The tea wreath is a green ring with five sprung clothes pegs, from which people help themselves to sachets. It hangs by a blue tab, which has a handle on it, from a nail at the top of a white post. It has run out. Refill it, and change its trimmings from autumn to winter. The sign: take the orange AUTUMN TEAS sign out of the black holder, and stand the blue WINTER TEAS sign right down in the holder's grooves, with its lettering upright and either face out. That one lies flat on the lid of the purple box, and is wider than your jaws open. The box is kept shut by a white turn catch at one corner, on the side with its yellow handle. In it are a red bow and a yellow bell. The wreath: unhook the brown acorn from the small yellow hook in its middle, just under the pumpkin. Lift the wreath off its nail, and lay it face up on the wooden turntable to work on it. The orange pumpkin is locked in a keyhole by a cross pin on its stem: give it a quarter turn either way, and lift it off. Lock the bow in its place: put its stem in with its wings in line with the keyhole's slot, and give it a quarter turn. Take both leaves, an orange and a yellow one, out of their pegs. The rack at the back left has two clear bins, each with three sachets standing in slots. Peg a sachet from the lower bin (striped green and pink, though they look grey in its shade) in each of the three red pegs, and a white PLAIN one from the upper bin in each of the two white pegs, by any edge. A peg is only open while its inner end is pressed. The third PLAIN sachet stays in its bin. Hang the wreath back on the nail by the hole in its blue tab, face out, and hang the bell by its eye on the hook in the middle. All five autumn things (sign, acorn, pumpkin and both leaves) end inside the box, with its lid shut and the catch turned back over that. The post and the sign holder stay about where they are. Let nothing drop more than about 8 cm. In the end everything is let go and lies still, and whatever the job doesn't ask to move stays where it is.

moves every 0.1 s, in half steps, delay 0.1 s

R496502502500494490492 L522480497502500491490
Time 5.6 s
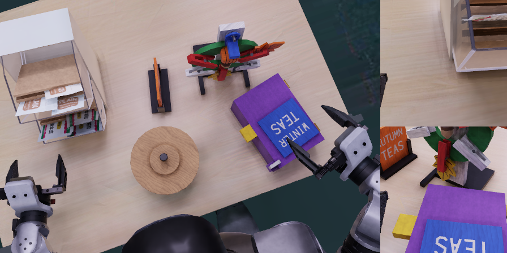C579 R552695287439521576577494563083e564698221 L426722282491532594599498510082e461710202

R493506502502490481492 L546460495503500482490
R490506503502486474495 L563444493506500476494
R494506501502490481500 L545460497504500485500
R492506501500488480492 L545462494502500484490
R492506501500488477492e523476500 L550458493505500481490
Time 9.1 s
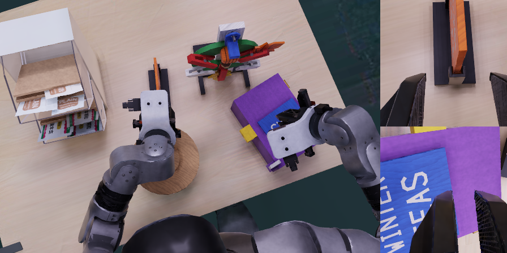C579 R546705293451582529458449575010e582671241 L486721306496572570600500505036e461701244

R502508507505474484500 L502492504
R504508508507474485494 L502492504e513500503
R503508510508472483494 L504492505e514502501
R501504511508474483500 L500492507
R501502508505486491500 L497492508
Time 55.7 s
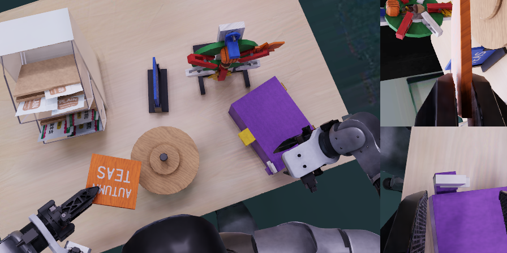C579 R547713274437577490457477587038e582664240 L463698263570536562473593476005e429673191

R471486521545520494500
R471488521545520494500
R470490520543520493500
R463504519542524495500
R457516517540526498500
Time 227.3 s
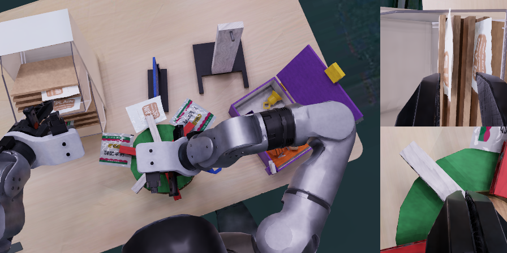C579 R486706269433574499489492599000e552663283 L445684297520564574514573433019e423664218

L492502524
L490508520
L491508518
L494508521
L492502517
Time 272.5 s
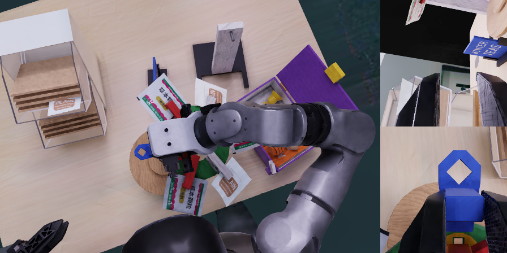C579 R489682276420560497483483597018e559661279 L448701250571502570511598486019e429670191

R517452523513522538490
R517454523518522539490
R514452524521524539490
R515450527525526540490
R514448528528526539490
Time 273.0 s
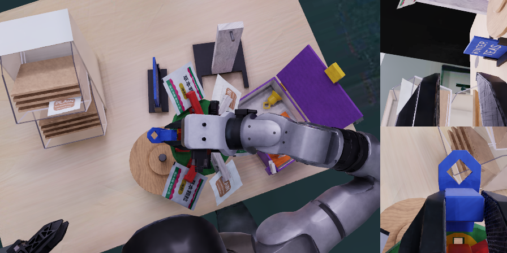C579 R494678280410540517508477597018e572665266 L448701250571502570511598486019e429670191

R518450529528526539490
R520450530528526536490
R524458531524528534490e511548460
R524462531524528531490e508544461
R524466528523528533490
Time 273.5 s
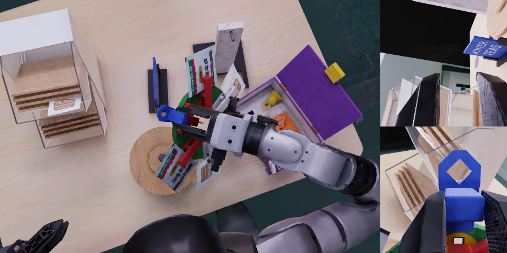C579 R497672286409511540535469589018e576676257 L448701250571502570511598486019e429670191

R523464526523528533490
R524470524521528531490
R523474523520526530490
R521474521520526530490
R523472520518526532490
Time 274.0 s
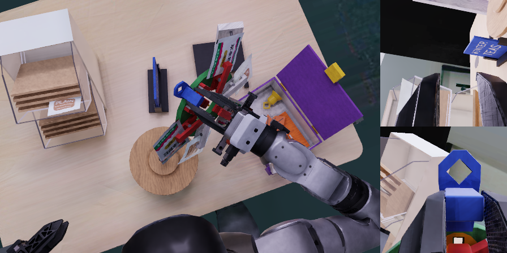C579 R502667293421483559561470573018e575686249 L448701250571502570511598486019e429670191

R523476520517526531490
R521480519517524531490
R521482519515524529490e477530490
R523492520514524528490e479526491
R521502521510524526490
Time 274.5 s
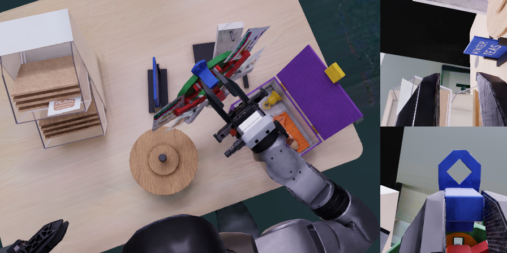C579 R507662299442459571581479554018e569695245 L448701250571502570511598486019e429670191

R525522527504526524490
R524536528501526518490
R522550527497524513490
R519556525495520509490
R513552520495516506490
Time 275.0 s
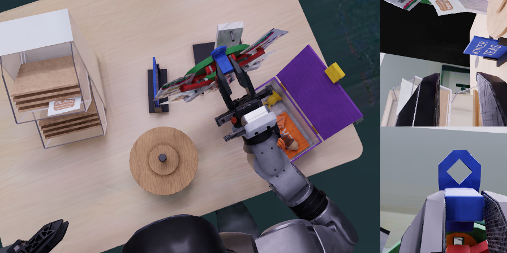C579 R512670308466452581594492534018e563701241 L448701250571502570511598486019e429670191

R504528508498506506490
R502522504499504504490
R503516502499504504490
R502520504498506506490
R502516501499504504490
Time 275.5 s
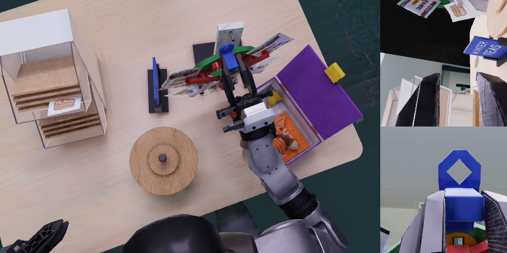C579 R515678312475455586597496526018e559704239 L448701250571502570511598486019e429670191

R498512499499502504490
R497504498
R495504496502500504490
R495502496
R495502496502500504490
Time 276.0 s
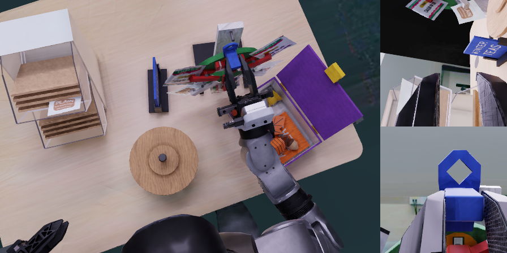C579 R517682314480456588598497521018e558704239 L448701250571502570511598486019e429670191

R494500498
R494496495
R490492493
R490490490502496504490
R490490490
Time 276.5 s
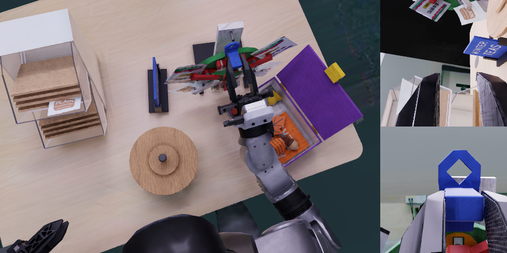C579 R517684314482457588598498520018e557705239 L448701250571502570511598486019e429670191

R490490490
R490488490503496502490
R490488490503496502490
R490490490503496502490
R489488491503494502490
R489490491503494502490
R490490490503494502490
R490490490503496502490
R490488490503496502490
R490490490503496502490
R490490490503494502490
R489490491503494502490
R490488490503494502490
R492490491502496504490
R492490491502496504490
R490488490502496504490
R490488490503494502490
R490488490503494502490
R490490490503494502490
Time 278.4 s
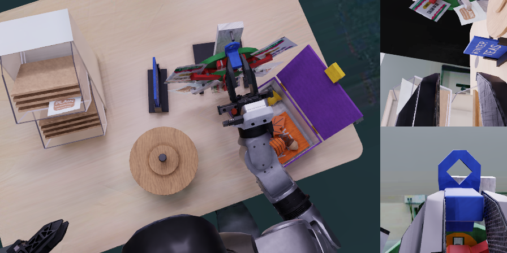C579 R517683314482457588598498519018e557705238 L448701250571502570511598486019e429670191

R492490491502496504490
R492490491503496502490
R492490491503496502490
R492494494503498502490
R495496496503500502490
R497500498503502502490
R497498498503502502490
R495496496
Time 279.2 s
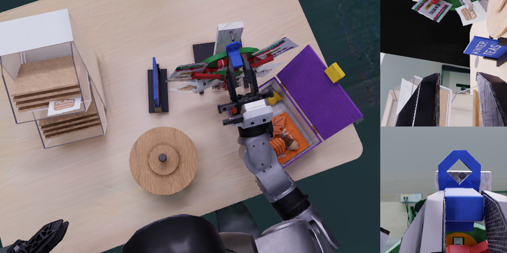C579 R518685315484457589599498516018e556705238 L448701250571502570511598486019e429670191

R494494495502500501490
R495496496502502501490
R494494495
R492492494
R490492493
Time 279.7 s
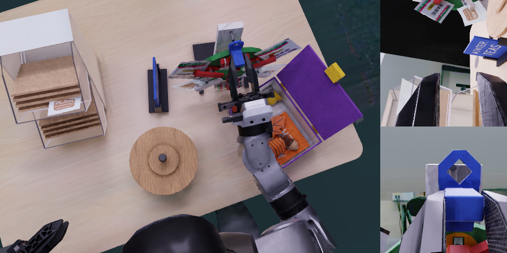C579 R519686316487458590599498513018e555706238 L448701250571502570511598486019e429670191

R489492494503496502490
R489490491503496502490
R489490491503496502490
R489488491505496504490
R489488491503494502490
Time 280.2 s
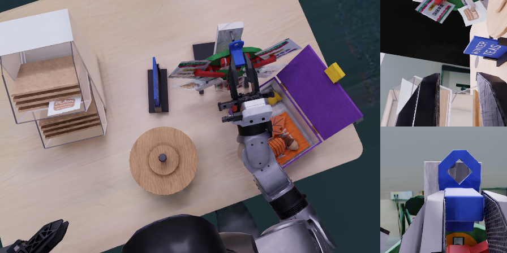C579 R519686316488458590599498512018e555706239 L448701250571502570511598486019e429670191

R489488491503494502490
R489488491503494502490
R490488490503496502490
R490488490503496502490
R489488491503496502490
R489490491503494502490
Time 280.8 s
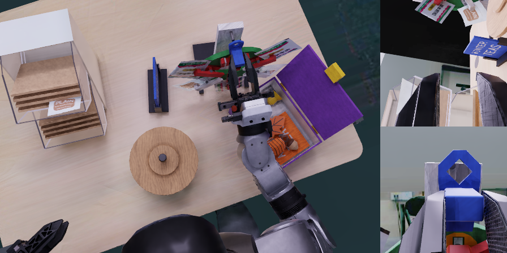C579 R519686316488458590599498512018e555706239 L448701250571502570511598486019e429670191

R489490491503494502490
R489488491503494502490
R492490491503496502490
R492488491503496502490
R490488490503496502490
R489488491503494502490
R489488491503494502490
R489490491503494502490
R492490491503496502490
R492490491503496502490
R492490491503496502490
R489490491503496502490
R485486491
R482482491
R483482492
R488488493
R492490494
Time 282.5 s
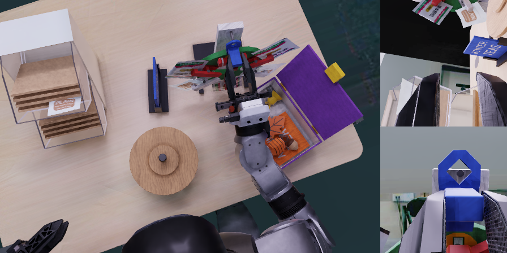C579 R518685316487458590599498513018e555706239 L448701250571502570511598486019e429670191

R492490494
R492492494
R492492494
R492492494
R492492494
R492492494
R494492495
R495494496
R498496499
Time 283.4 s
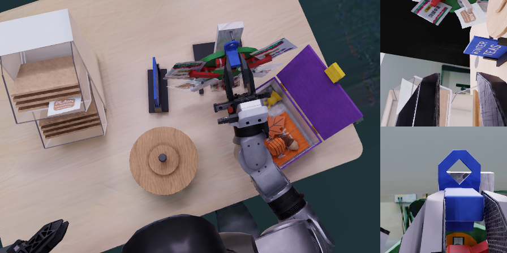C579 R517684315487457589599498514018e555706239 L448701250571502570511598486019e429670191

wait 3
R502500501
R505504504
R508508506
R510510507
R506506505
R505504504
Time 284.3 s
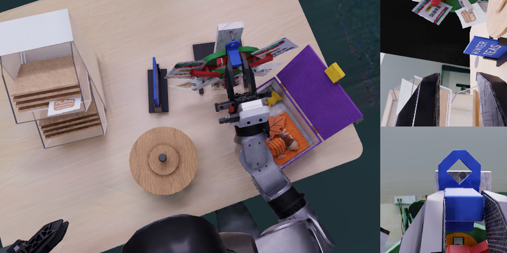C579 R517685316487456589599498514018e555706239 L448701250571502570511598486019e429670191

R503502502
R502502504
hold
hold
R503504502
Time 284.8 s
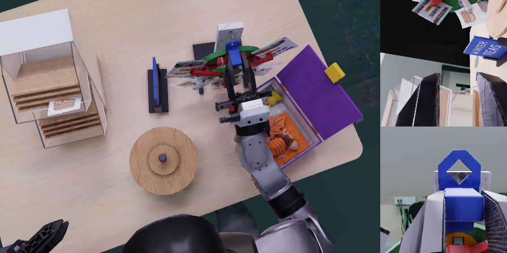C579 R518685316487456589599498514018e555706239 L448701250571502570511598486019e429670191

R503502502
hold
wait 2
R501502506
R500504510
R499504512
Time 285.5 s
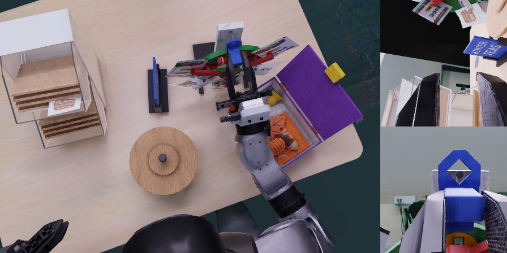C579 R518685317487456589599498514018e555706240 L448701250571502570511598486019e429670191

R499506512
R499506512
R500508513
R501506508
R501508508
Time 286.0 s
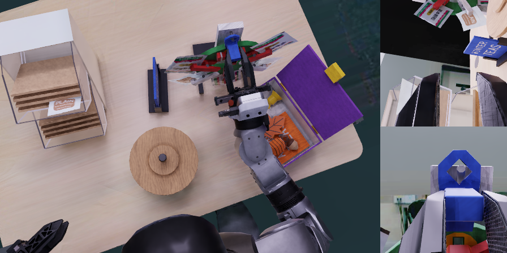C579 R517686319486456589599497514018e554706242 L448701250571502570511598486019e429670191

R500508507
R500508507
R500506503
R500502503
hold
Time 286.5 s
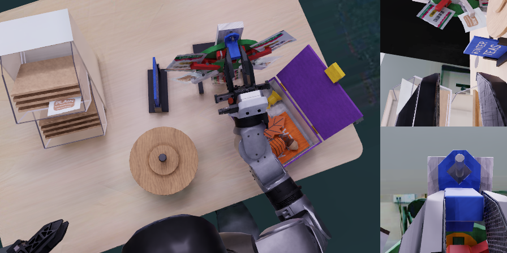C579 R517687320487457589599498514018e553706243 L448701250571502570511598486019e429670191

hold
hold
hold
R500500500500502500517
R500500500500502500517
R500500500500502500513
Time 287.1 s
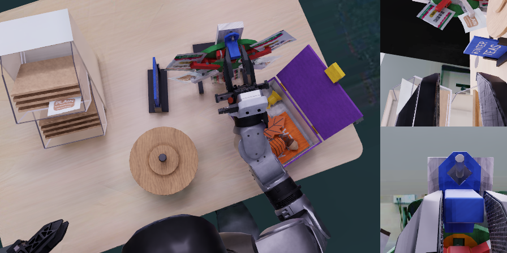C579 R517687320487456589599498514026e553706243 L448701250571502570511598486019e429670191

hold
hold
hold
hold
R505514474
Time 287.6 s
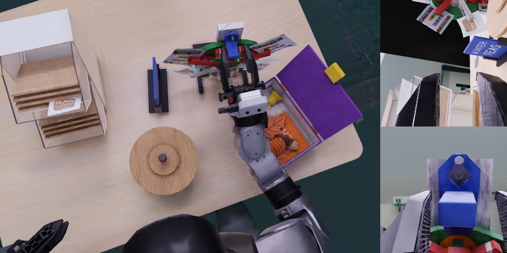C579 R517687321487456589599499513034e553706242 L448701250571502570511598486019e429670191

R510526447
R512528441499494492500
R511518453497490485500
R509512472494484472500
R511512483490482467500
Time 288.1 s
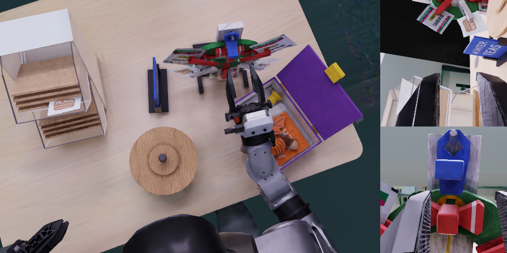C579 R520692312482459589598492516034e558704235 L448701250571502570511598486019e429670191

R513514493487480462500
R515516494485482463500
R518514493487482462500
R518514493487482462500
R519516495487482462500
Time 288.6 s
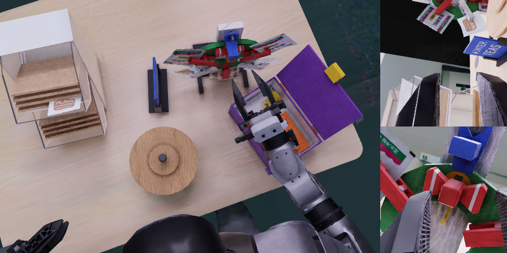C579 R523695309458475587588466533034e570695233 L448701250571502570511598486019e429670191

R521516496487484462500e532456497
R522518497487484462500e527456501
R523518500487482462500
R522520501488482460500
R523522503488482463500
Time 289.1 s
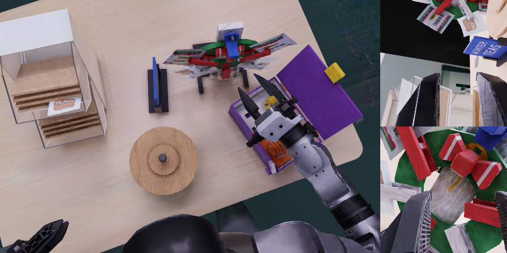C579 R527697307440497580568446549034e577685234 L448701250571502570511598486019e429670191

R526526505488484460500
R527528508488482460500
R525528510489482461500
R527530511488482463500
R526528512491482463500
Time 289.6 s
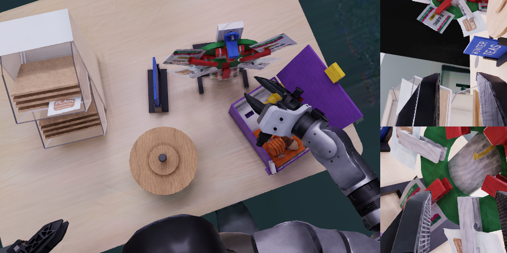C579 R531703307430523568541435564034e581676239 L448701250571502570511598486019e429670191

R525528514491480463500
R525530514492480461500
R525532514491480460500
R526530512491482460500
R527530511491482460500
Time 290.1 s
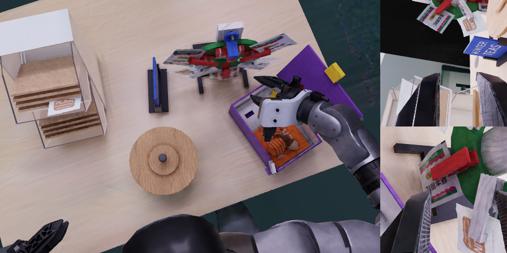C579 R534708309428546552510432573034e581670247 L448701250571502570511598486019e429670191

R530528508492484458500
R530524508492484458500
R532520507493486457500
R534518508495488458500
R536516505496490456500
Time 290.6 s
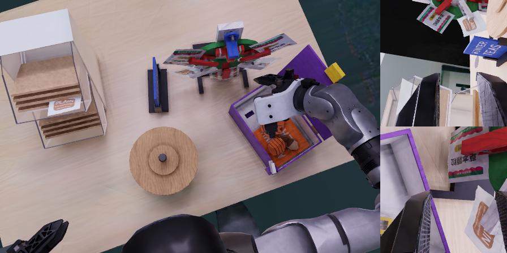C579 R537711309438569538478438575034e579665255 L448701250571502570511598486019e429670191

R535512504497490455500
R536506502498490453500
R534502501500490454500
R537502501501492453500
R534500501501492453500
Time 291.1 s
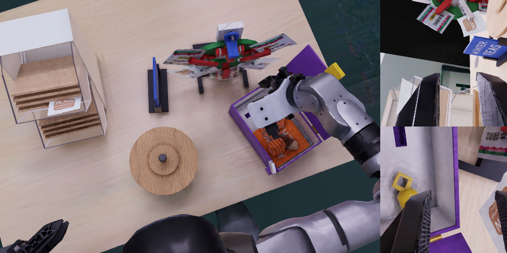C579 R541713309458586529451451572034e577662259 L448701250571502570511598486019e429670191

R534498501501492453495
R537498501501492453495
R537498498501492453500
R536498500503492454500
R528506506503496467500
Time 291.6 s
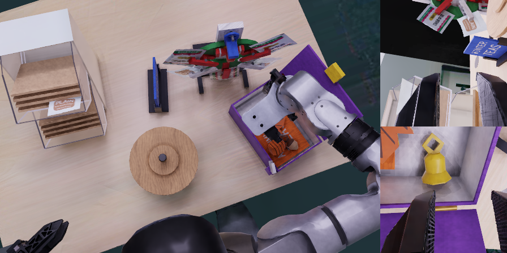C579 R545712307485595526430471565029e575663263 L448701250571502570511598486019e429670191

R520514513502500481500
R517516518502504491500
R517512518502506494500
R515508517504504495500
R512506517504504495500
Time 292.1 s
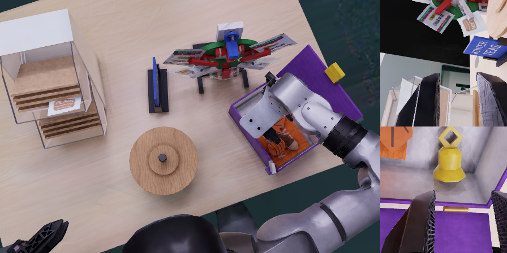C579 R546715308495597525424480562029e573666265 L448701250571502570511598486019e429670191

R511504516505504496500
R509504517504504498500
R511504516504506498500
R510500513504506498500
R510494513504506498500
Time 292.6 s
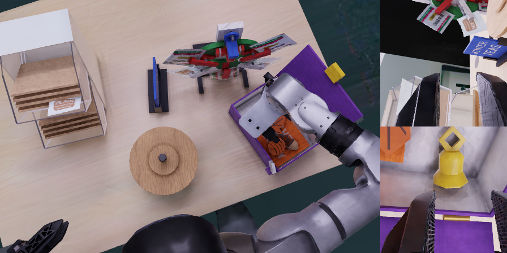C579 R546718309497597525424481562029e573668266 L448701250571502570511598486019e429670191

R510492513506506499500
R510492513503506500500
R509492512503506500500
R510492510503506500500
R510492510
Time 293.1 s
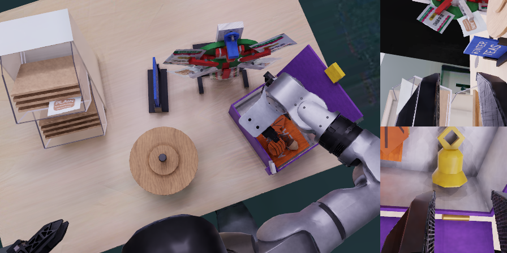C579 R546718309497597525424481562029e572669266 L448701250571502570511598486019e429670191

R509492512
R510492510
R510492510
R510492510
R510492510
R510492510
R508492509
R507492508
R507492508
R507492508
R507492508
R507492508
R507492508
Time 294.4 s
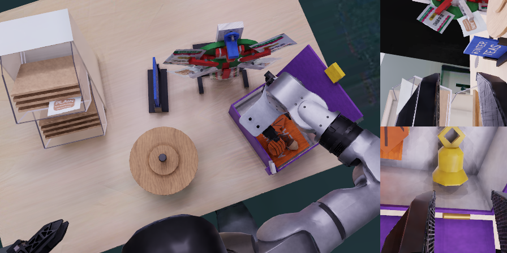C579 R547718310497597526424481562029e572669266 L448701250571502570511598486019e429670191

R505494506
R504496505
hold
hold
hold
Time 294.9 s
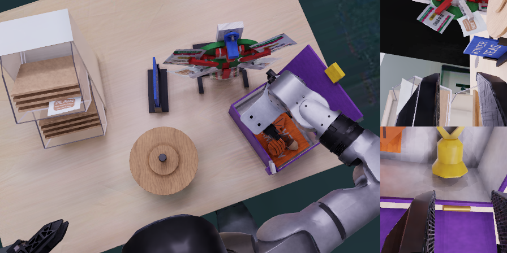C579 R547717310498596526425481563029e572669266 L448701250571502570511598486019e429670191

hold
R502520504
R505538506
R505538506500502500500
R507538500
R504536498
R504536495
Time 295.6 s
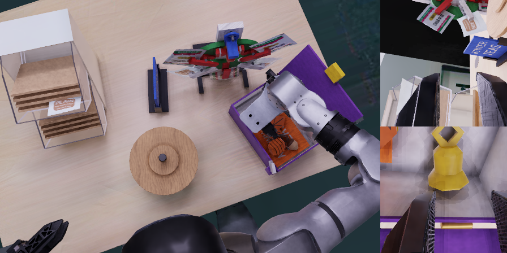C579 R548723312497596527426480564029e571671266 L448701250571502570511598486019e429670191

R504524495
R504520495
R501520496
R501522496
R501522496
